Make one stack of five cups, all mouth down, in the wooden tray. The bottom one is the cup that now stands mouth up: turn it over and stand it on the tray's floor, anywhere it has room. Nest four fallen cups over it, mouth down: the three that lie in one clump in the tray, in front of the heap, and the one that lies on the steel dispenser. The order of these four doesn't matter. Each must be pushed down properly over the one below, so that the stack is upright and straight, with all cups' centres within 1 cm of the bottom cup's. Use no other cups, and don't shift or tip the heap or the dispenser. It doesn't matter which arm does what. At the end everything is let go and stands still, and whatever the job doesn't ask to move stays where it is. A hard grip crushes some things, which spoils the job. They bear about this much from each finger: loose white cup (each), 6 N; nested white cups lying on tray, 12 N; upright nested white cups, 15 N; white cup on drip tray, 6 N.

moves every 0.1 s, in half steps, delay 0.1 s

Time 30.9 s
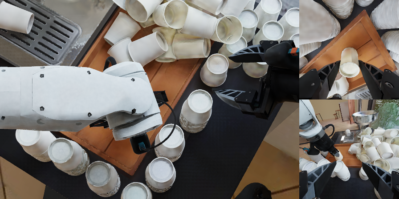C574 R535695313423557527543515589069e616646225 L491728306494598517406500467047e422636283

hold
hold
L502500500500500500515
L502500500500500500515
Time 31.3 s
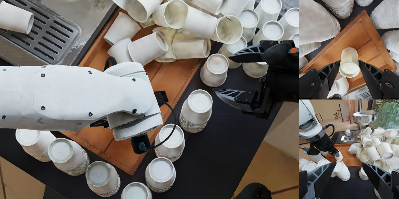C574 R535695313423557527543515589069e616646225 L491728306494598518405500467049e422636283

L502500500500500500509
hold
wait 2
L498488502
L495476507
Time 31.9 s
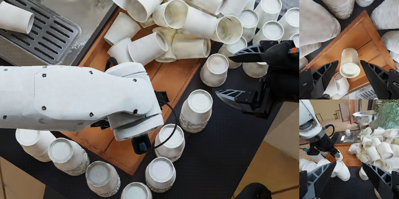C574 R535695313423557527543515589069e616646225 L491728305493598517405499467061e423636283

L494470509
L490470512
L485480519
L480488526e491476497
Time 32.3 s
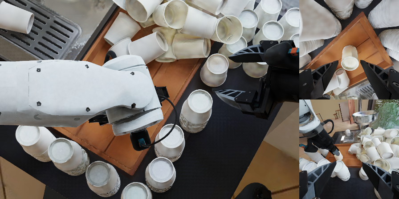C574 R535695313423557527543515589069e616646225 L491723307494598517405499468061e422633283

L477494529e491478497
L475494531
L477494531
L477494529
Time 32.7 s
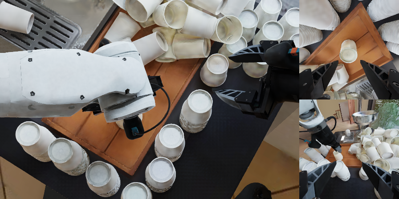C574 R535695313423557527543515589069e616646225 L488722311494598517405500469061e420630283

L480496524
L478498522502496500500
L476498523504494497500
L472498525504494497500
